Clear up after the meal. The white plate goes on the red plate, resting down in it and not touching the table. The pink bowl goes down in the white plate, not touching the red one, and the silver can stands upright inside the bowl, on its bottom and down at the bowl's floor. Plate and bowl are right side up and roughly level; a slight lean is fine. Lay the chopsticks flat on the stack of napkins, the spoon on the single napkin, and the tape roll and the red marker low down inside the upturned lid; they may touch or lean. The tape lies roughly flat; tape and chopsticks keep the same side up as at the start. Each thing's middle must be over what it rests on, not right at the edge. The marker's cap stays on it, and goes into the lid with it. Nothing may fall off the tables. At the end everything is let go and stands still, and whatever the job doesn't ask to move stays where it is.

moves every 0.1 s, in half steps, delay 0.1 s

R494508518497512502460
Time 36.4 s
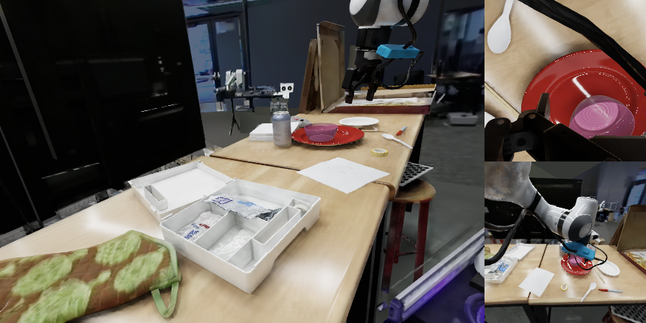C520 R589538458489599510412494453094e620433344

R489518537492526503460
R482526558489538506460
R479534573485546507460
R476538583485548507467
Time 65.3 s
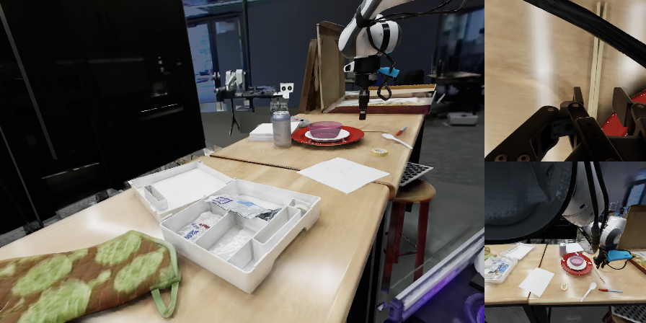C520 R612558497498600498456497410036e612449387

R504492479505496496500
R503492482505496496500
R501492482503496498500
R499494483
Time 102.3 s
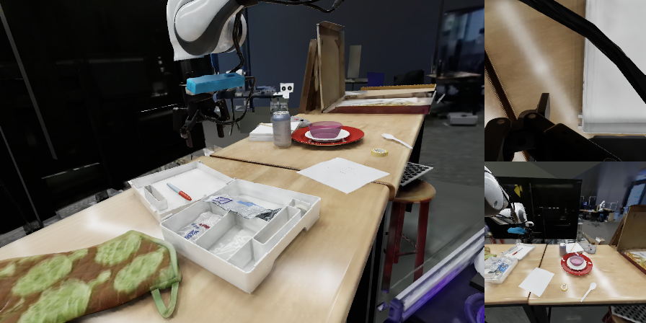C520 R471547417501600502420502440094e574449364

R560476552494496502500
R547482539494498502500
R548482541
R550482544
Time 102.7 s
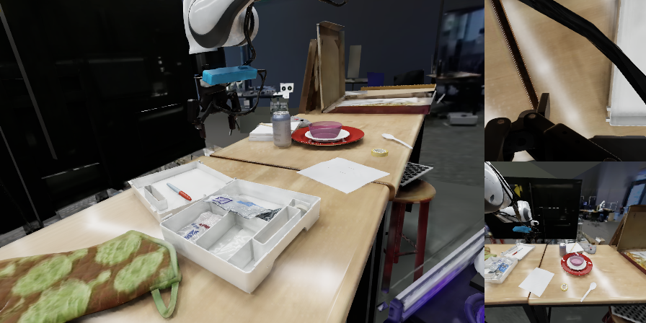C520 R479544425501600502420502440094e578447365

R558480554
R544484542497496502500
R546482545497496502500
R549484545495496504500
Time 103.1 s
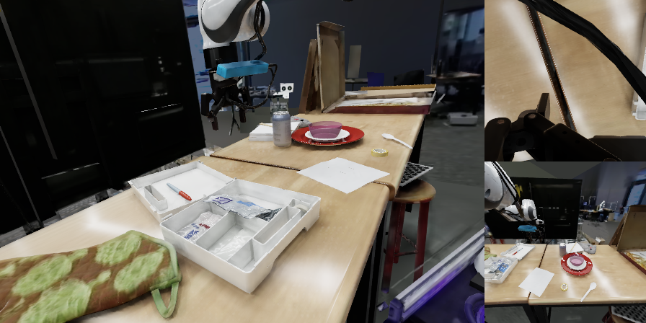C520 R487542433501600502420502440094e582445365

R555482553495496504500
R542486540495498504500
R546486545495498504500
R547486547495496504500
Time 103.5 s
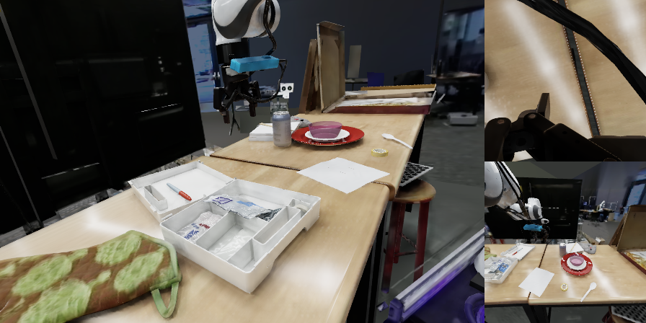C520 R495540441501600502420502440094e585444366

R555486556495496504500
R542490543495496504500
R543490545495496504500
R544490549497496502500
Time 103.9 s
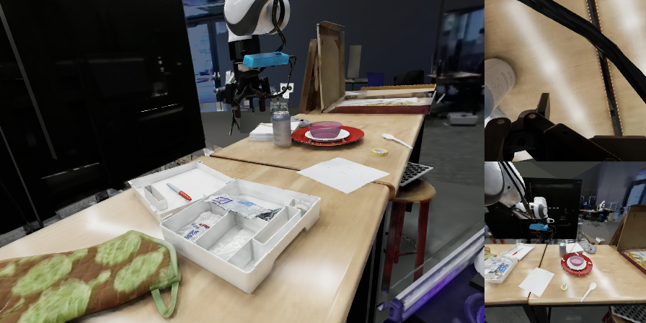C520 R503538448501600502420502440094e587443367

R553488557
R539490546
R540488550495498504500
R541488554495496504500
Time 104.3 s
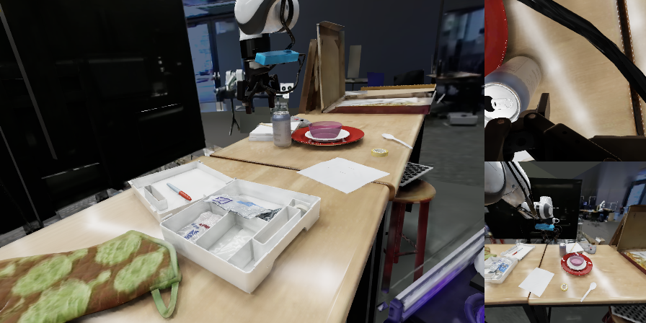C520 R512537456502600502420503440094e589443368

R548488564495496504500
R534488552495496504500
R534490555495498504500
R528492554495496504500
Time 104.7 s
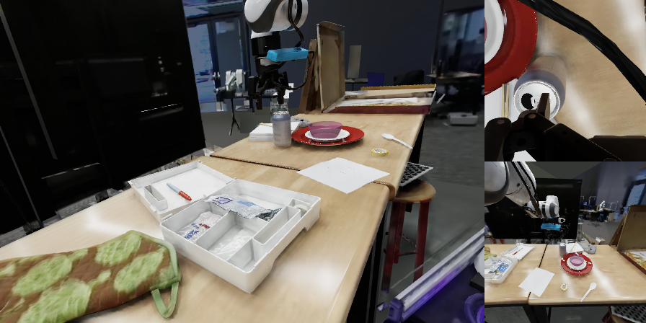C520 R520536463502600502420502440094e591443370

R526494556497496505500
R522496554497496505500
R516500549497496502500
R505508542
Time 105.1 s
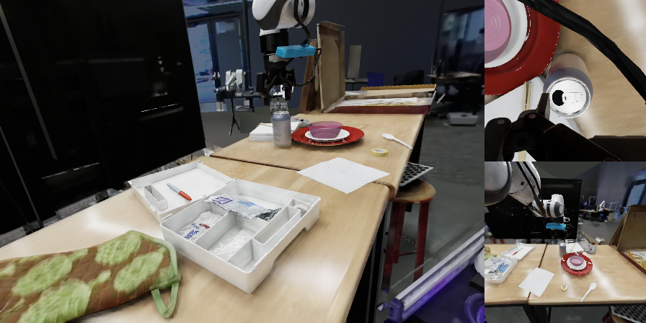C520 R527534469501600501420502440094e593443371

R497516535
R494520531497496502500
R494522531
R492522532498496504500
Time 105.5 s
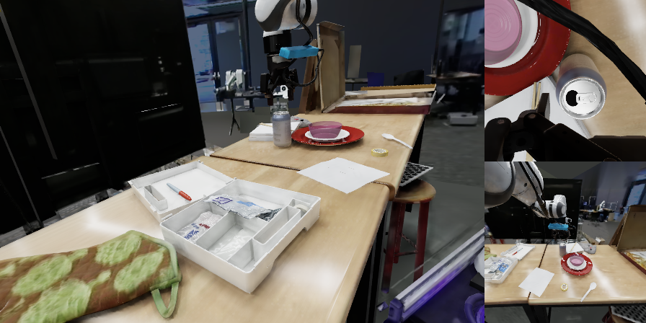C520 R530535471502600501420502440094e593444372

R493520533498496504500
R492520535499498506500
R488516533499498506500
R484512531501498507500
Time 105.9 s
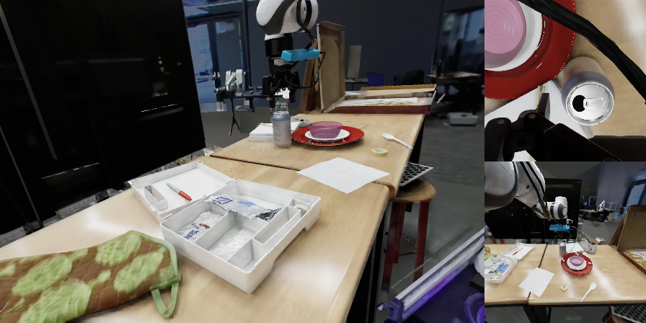C520 R531537472503600500420502440094e592444373

R481508528501496507500
R481506528501496507500
R481506528501496507500
R481506528501496507500
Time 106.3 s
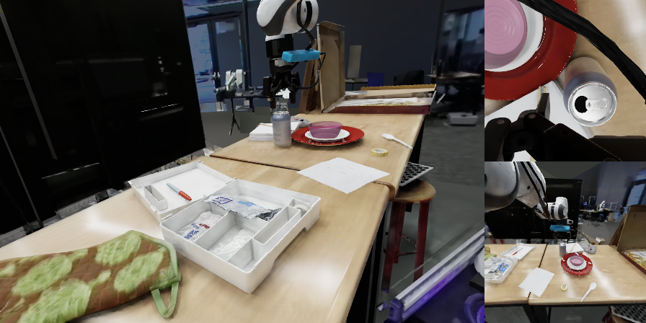C520 R532538473502600500420502440094e592445374

R484508525
R488508517
R492504509
R494500502
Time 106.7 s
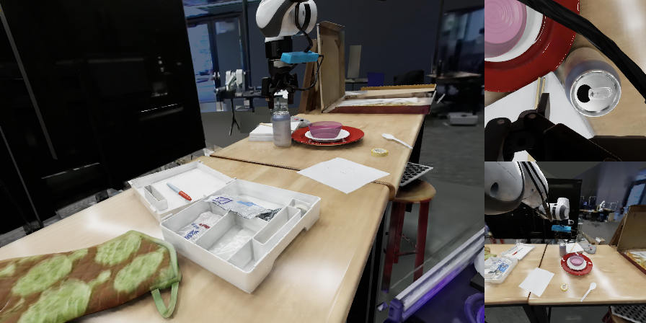C520 R530539476500600500421500439094e591446376

R498498497
R499496496
R501496494
R501498494
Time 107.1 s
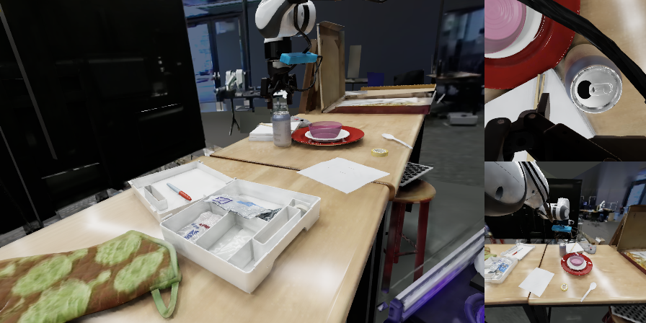C520 R529539477500600500421500439094e591447377

R502498493
R503498495
R503498495
R503498495
R503498495
R503498495
R503498495
R503498495
R503498495
R503500495
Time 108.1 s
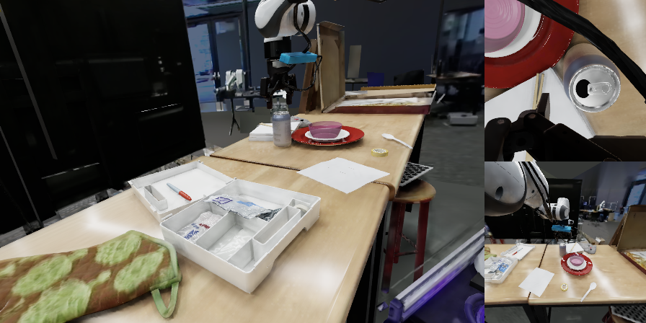C520 R529539476499600500421500439094e591447377

R503500495
R505502496
R503500498
hold
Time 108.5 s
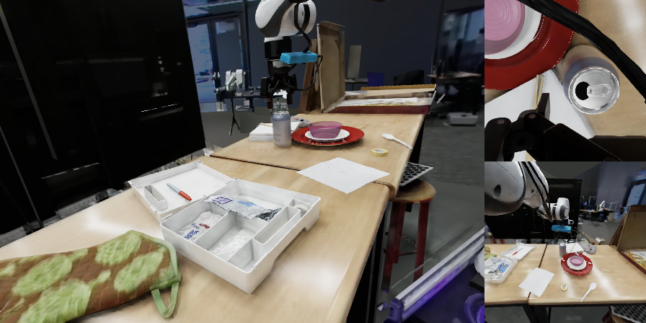C520 R529539476499600500421500439094e591446376

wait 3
R498512497
R496524495
R496542495
R496556501
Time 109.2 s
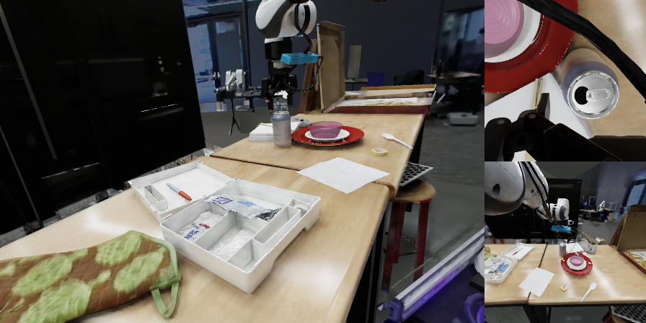C520 R530540475500600499421499439094e591446376

R495558507
R492558512
R491544515
R490532516
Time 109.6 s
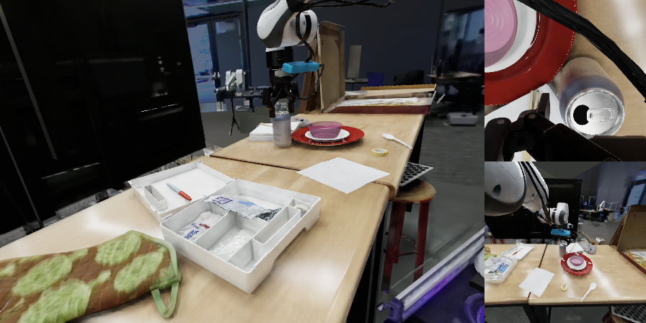C520 R530547473500600498421499438094e591447377

R490520516504502502460
R488512517504502502460
R488510517504502502460
R490510516504502502460
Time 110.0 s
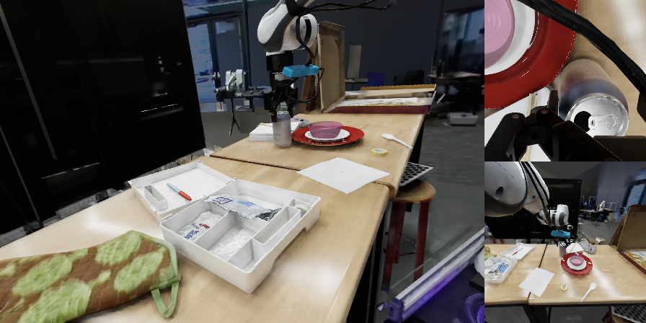C520 R530549473500600498421499438074e591447377

R490510516504502502460
R491510515503502500460
R493510511502502499460
R495510509502502499460
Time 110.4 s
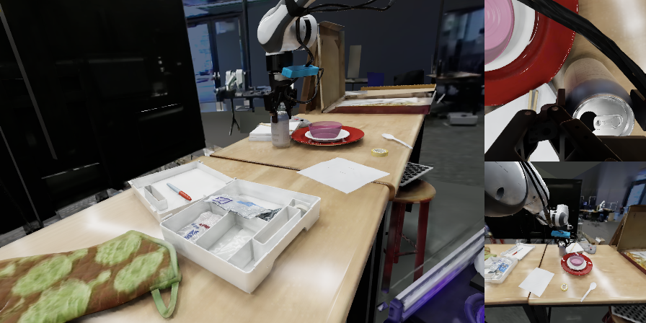C520 R530549474500600500421499439066e591447377

R493510508
R495510507
R497510505
R497510502
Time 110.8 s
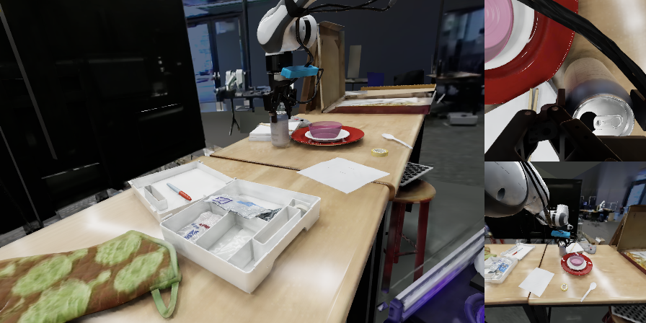C520 R529549475499600500420500440066e590447377

R497482502
R497454502
R497426502
R500404500
R502418493
R506440488
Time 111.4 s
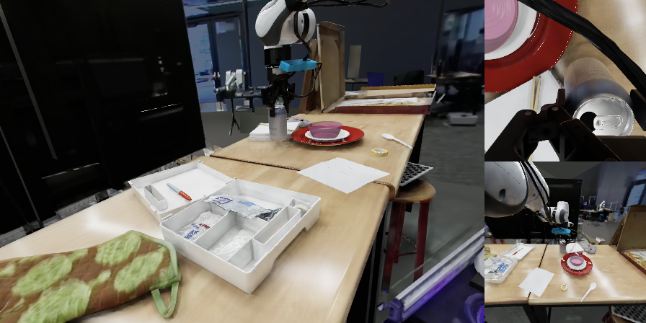C520 R528542477499600501420500440066e590447377

R509462485
R509476483
R508480484
R507480487
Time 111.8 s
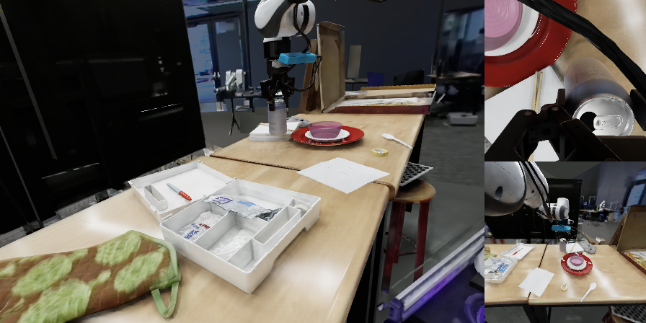C520 R528538476499600501420500440065e591447376

R507482492
R508488497
R506496501
R504502502
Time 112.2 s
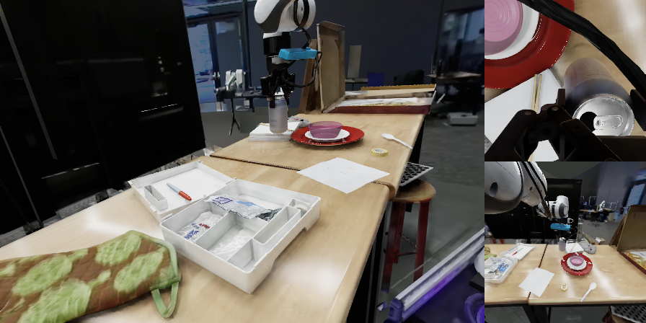C520 R529536475500600500420500439065e591446375

R502506503
R501506502
R500506500
R500506500
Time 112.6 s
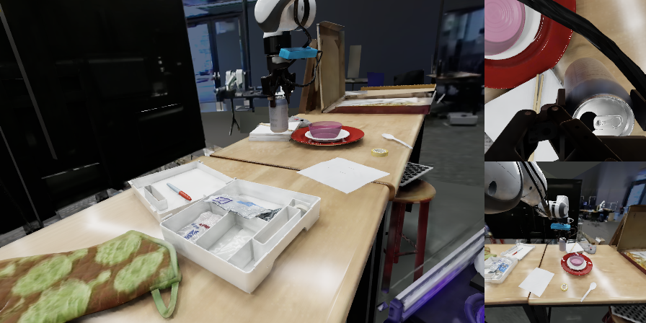C520 R529535475500600500420500439065e592446375

R500506500
R500506500
R498504501
hold
R498502504
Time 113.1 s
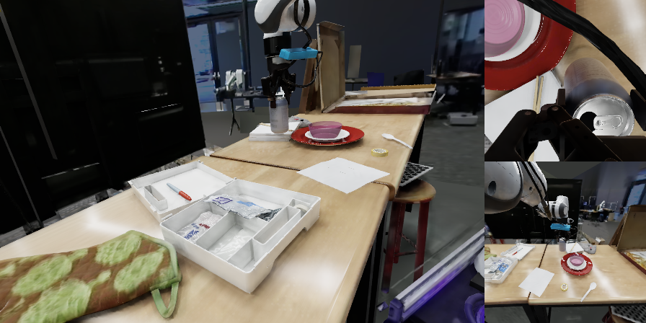C520 R529536475500600500420500439065e592446375

R498502504
R498500504
R498500504
R498500504
R498500504
R498500504
R523496507
R547492508
R574486510
R593482508
R597478502500494503490
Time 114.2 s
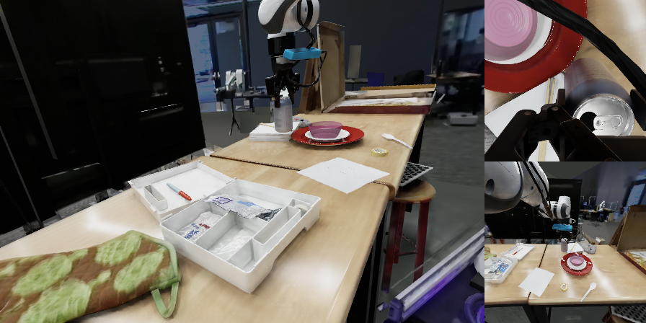C520 R535536477501600500419501441065e593445375

R600476497500494503490
R600474494500494503490
R593476492498494504490
R593480492498494504490
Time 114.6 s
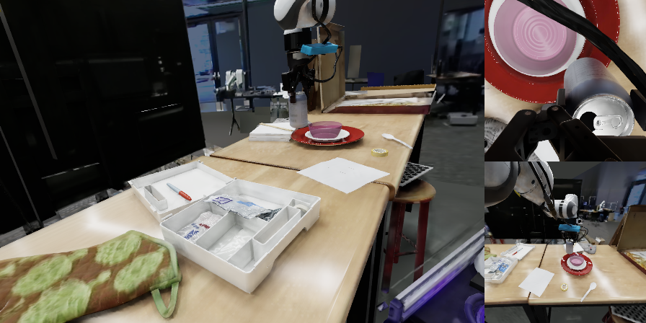C520 R549534480502600500419502442065e597443374

R595484491498492504490
R589488490498492504490
R572512488498494504490
R556530486499494506490
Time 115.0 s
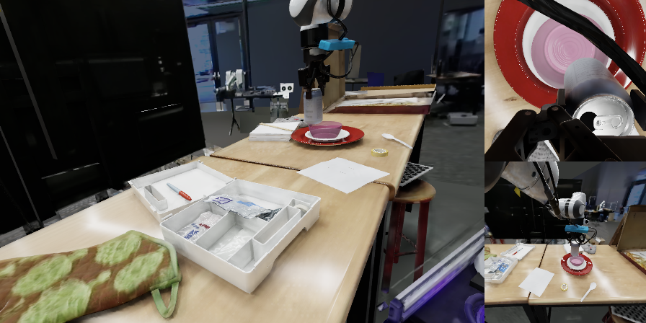C520 R563532482502600500419502441065e601441372

R540544486499494506490
R530544486499494506490
R517528486499494506490
R508522488499494506490
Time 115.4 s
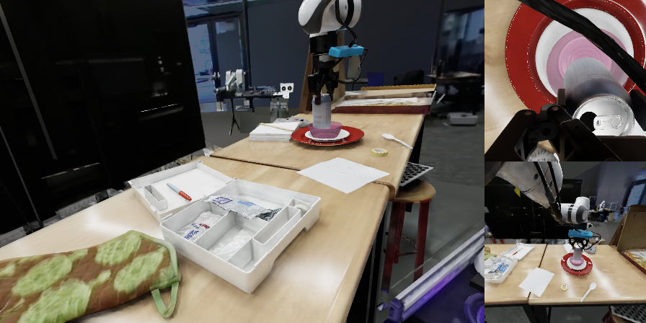C520 R570539482502600500419502441065e603441372

R503518490499494506490
R501520492499494506490
R501520494499494506490
R499520496499496506490
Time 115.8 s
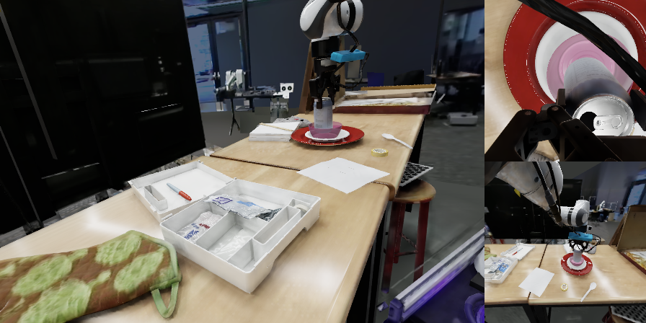C520 R570542481502600500419502441065e603441372

R499520496499496506490
R499520496499496506490
R499518496499496506490
R498512497499496506490
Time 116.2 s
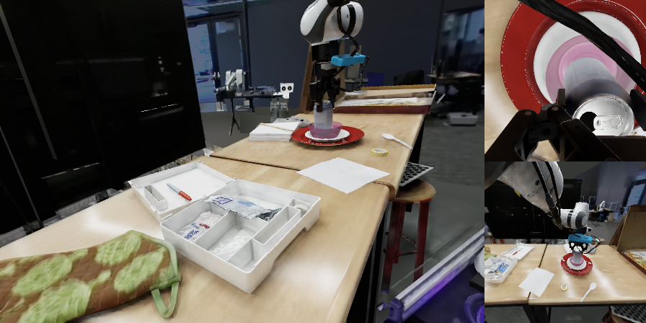C520 R571545481502600500420502441065e603441372

R499506498499496506490
R498504497499496506490
R498504497499496506490
R499504496499496506490
R499504496499496506490
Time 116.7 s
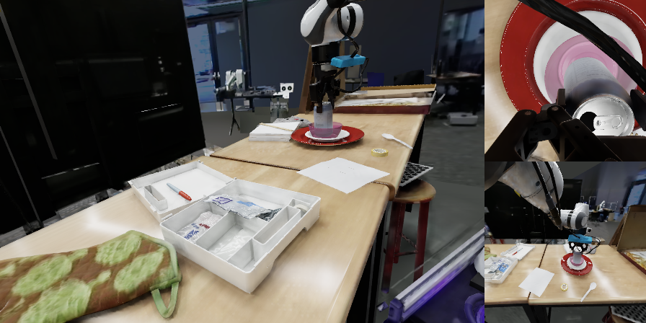C520 R571545481502600501420502441065e603441372

R499504496498496504490
R499504496
R498504494
R498504494
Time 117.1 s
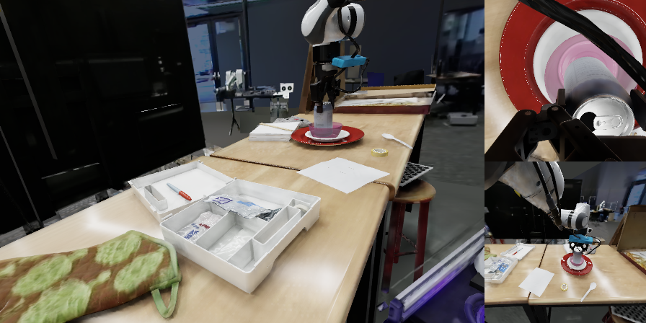C520 R571545481501600501420501439065e603441372

R498504494
R498504494
R498504494498500501529
R498504494498500501529
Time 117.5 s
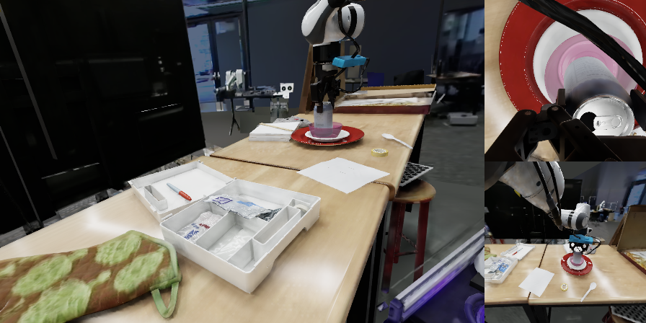C520 R571545481500600501421501439065e603441372

R498504494498500501529
R499500498500500500520
R500492503500500500510
R499490506
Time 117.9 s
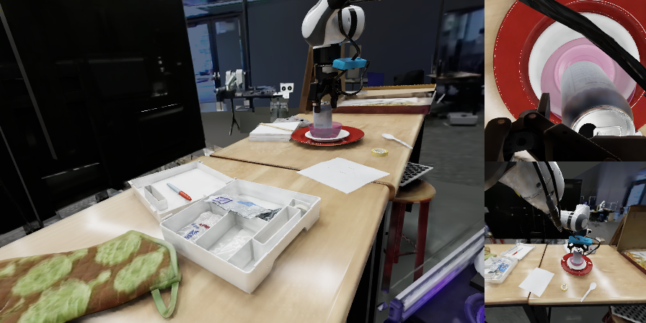C520 R570547480500600499421500439094e603441372

R501490504
R501490504
R500492503
R500494503
R500496500
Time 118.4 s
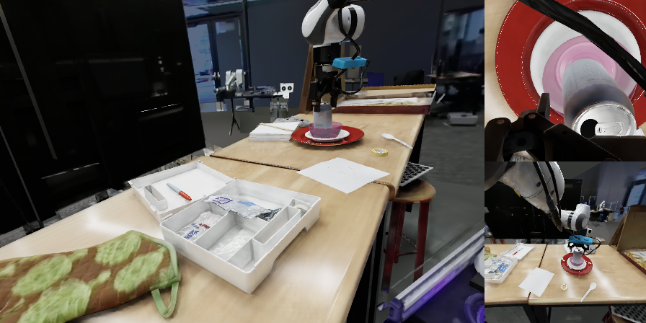C520 R570546481500600500421500439094e603441372

hold
R502468496
R502436496
R529416482500512500460
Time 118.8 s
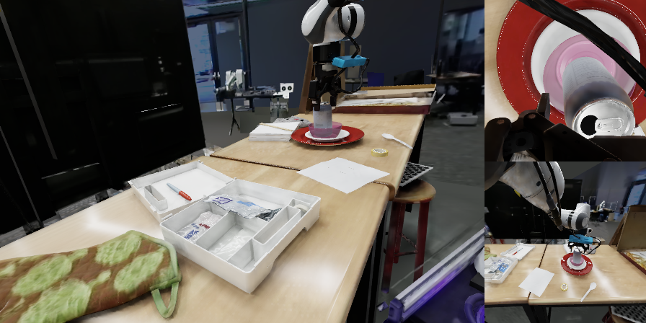C520 R570544481500600500421500439094e603441372

R556410468500524500460
R581446454500532497460
R593486447500534497460
R595520440500532497467
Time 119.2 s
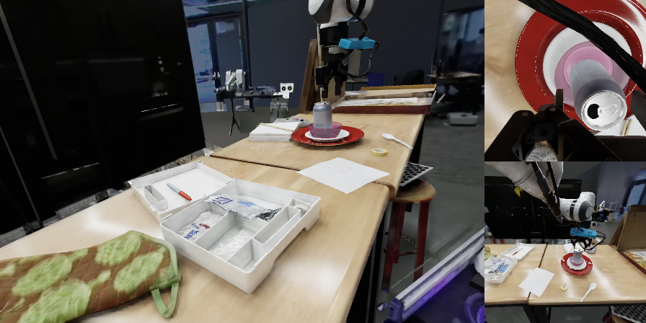C520 R577532479498600500416499446064e607438366

R574532449499526496478
R569538452502526496488
R570540457503526495500
R578542453506528495500
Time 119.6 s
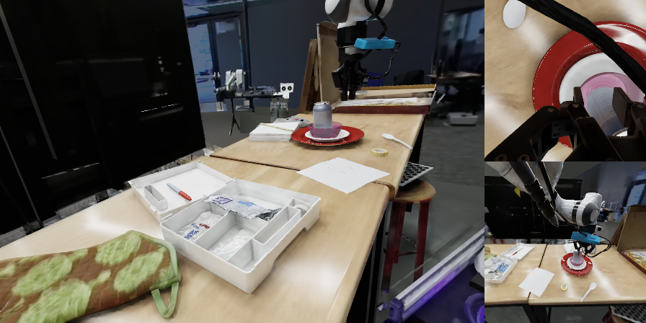C520 R588535472498600498410497456036e611436361

R567534462506524495500
R569534458505526496500
R570536457505526496500
R576542455505528496500
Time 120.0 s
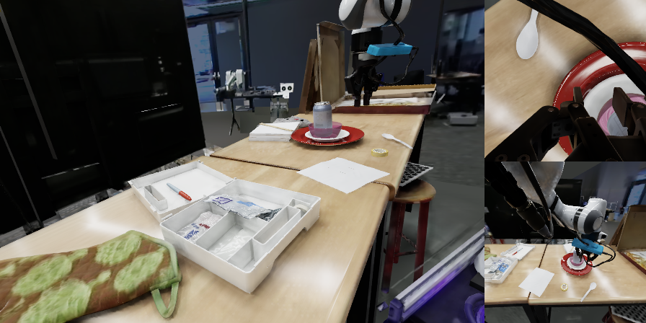C520 R598540467499600497406498466036e614435357

R564536462505524496500
R564540462506526495500
R563540463506526495500
R564542462506526495500
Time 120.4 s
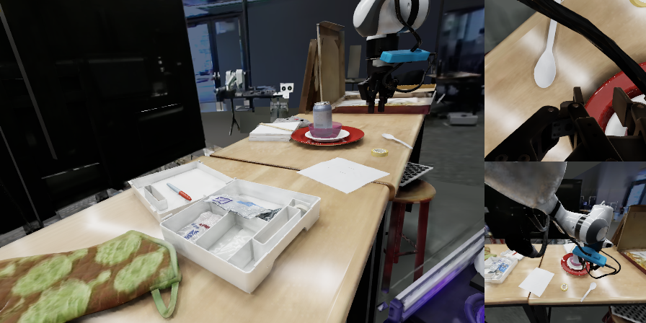C520 R607546462499600497403498476036e616434354

R561540464505524496500
R543526474505518496500
R535522480505516496500
R530518484505514496500
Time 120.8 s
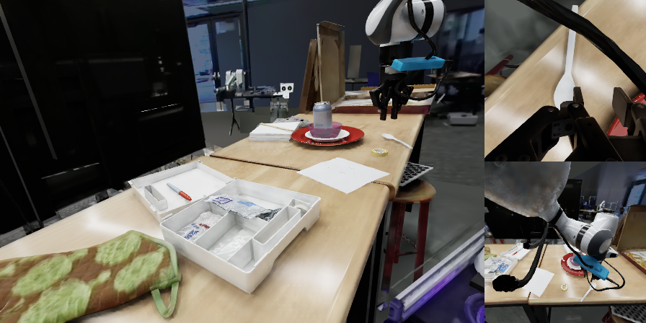C520 R615552457499600497401498485036e618434352

R529518485505514496500
R529518485505512496500
R527516486505512496500
R524512489505510496500
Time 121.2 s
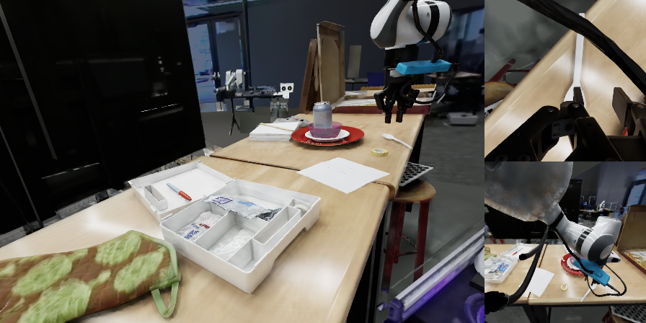C520 R618554455498600497401498489036e619434352

R523512490506510495500
R523510490506510495500
R520510489505510496500
R515506490505508496500
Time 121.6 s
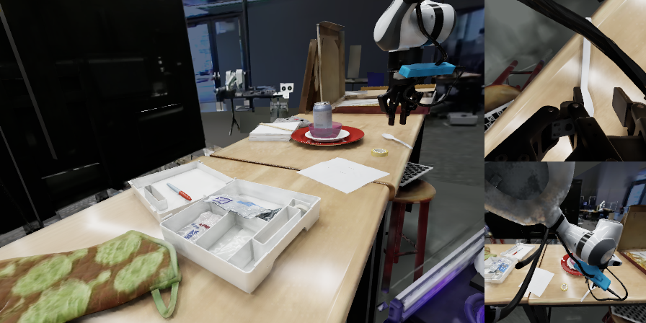C520 R620556454499600498400498492036e619434351

R512504493505508496500
R509502495505506496500
R509502495505506496500
R510502497505506496500
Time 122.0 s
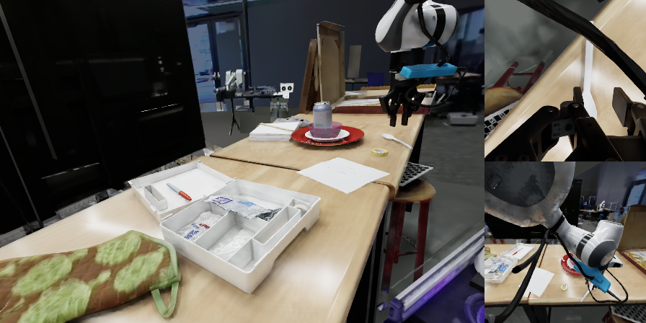C520 R621556454498600498400498493036e619433351

R510502497505506496500
R508500497503504498500
hold
hold
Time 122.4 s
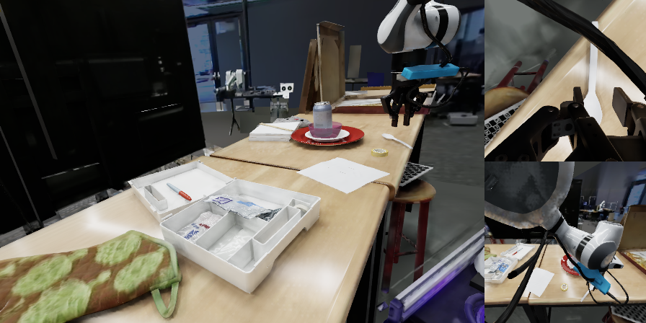C520 R623556453500600499400500495036e620433350

R496500501
R496500501
R496502501
hold
